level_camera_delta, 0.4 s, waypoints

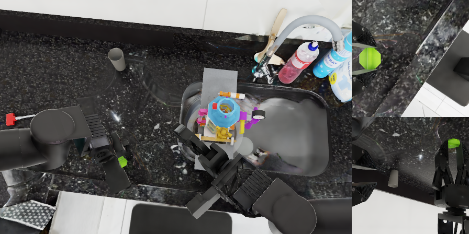R 8 696 184, -63 39 67, -30 -92 25, 23. L -173 823 121, 5 100 -7, -88 1 -47, 38. Camera 884, 0 95 31, 100 0 0

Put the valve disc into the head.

R500500500500500500501 L595420602479475481485
